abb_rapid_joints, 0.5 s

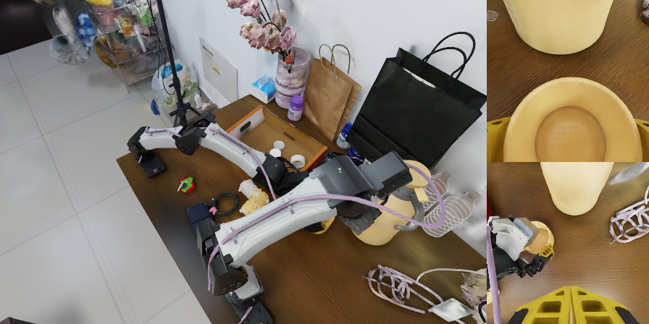R joints -14 78 97 -83 -7 -10, 275 -359 308, 45 1 -89, -3 -100 -3, 0. L joints -62 150 131 -24 -12 -15, 341 -269 68, 51 -53 -67, -68 -73 5, 82. Camera -99 -452 909, 35 47 -81, 80 -59 0
T_ROB_R: MoveAbsJ [-14.0,77.8,97.1,-83.4,-6.9,-10.5], vmax, fine, tool0;
T_ROB_R: g_MoveTo 0.0;
T_ROB_L: MoveAbsJ [-62.2,150.5,131.2,-24.2,-12.2,-15.4], vmax, fine, tool0;
T_ROB_L: g_MoveTo 82.4;

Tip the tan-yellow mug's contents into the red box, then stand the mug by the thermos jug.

T_ROB_R: g_MoveTo 0.6;
T_ROB_L: MoveAbsJ [-64.6,152.7,130.0,-15.2,-20.2,-14.7], vmax, fine, tool0;
T_ROB_L: g_MoveTo 67.7;
